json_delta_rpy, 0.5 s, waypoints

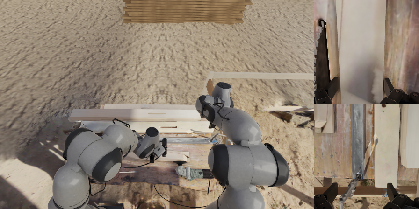R 558 -374 213, -1 0 -100, 100 2 -1, 88. L 397 6 6, 0 0 -100, -100 2 0, 83. Camera -53 -33 1150, 63 1 -78, 3 -100 1

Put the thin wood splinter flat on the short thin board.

{"right": {"position": {"x": -0.3, "y": -0.2, "z": 0.0}}, "left": {"position": {"x": -16.0, "y": 21.9, "z": 41.3}, "rotation": {"roll": 0.0, "pitch": 0.0, "yaw": 0.5}, "grip": 1.00}}
